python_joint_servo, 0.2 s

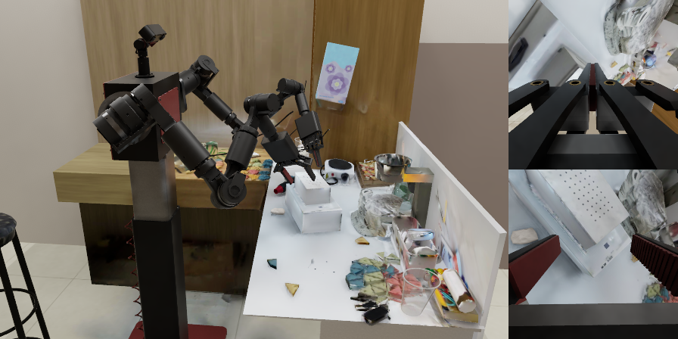R joints -49 79 80 -116 29 106 -14, 509 -59 182, 48 31 -82, 85 -41 34, 85. L joints 39 87 -93 -89 -44 93 -105, 573 145 182, 26 -64 -72, 80 -27 54, 0. Camera 485 -1493 745, -10 93 -34, 99 11 0
right.servo_j([-0.854, 1.374, 1.394, -2.018, 0.502, 1.849, -0.247])
right.gripper.move(0.085)
left.servo_j([0.688, 1.511, -1.627, -1.551, -0.762, 1.622, -1.836])
left.gripper.move(0.000)

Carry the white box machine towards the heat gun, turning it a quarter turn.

right.servo_j([-0.831, 1.464, 1.321, -2.058, 0.337, 1.894, -0.082])
left.servo_j([0.634, 1.484, -1.631, -1.465, -0.829, 1.594, -1.658])
